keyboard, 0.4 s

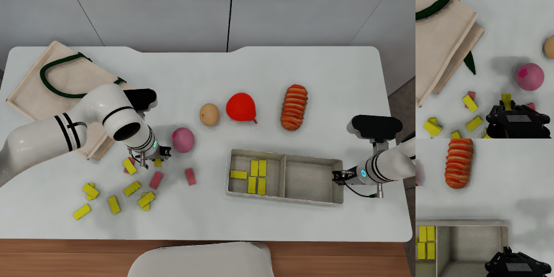R 336 777 122, 0 100 0, 99 0 -11, 2. L -145 780 188, 3 100 2, 100 -3 3, 19. Camera 841, -1 96 30, 100 1 0

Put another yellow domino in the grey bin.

R> x2 L> d61 r37 s5 i2 e1 l3 x19
